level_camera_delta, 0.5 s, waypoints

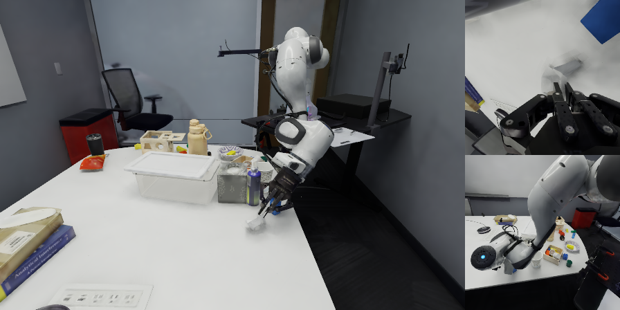R 100 490 653, -58 79 -21, 81 50 -32, 12. Camera 554, 0 40 92, 100 0 0

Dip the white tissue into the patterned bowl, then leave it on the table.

R505502497499498501489
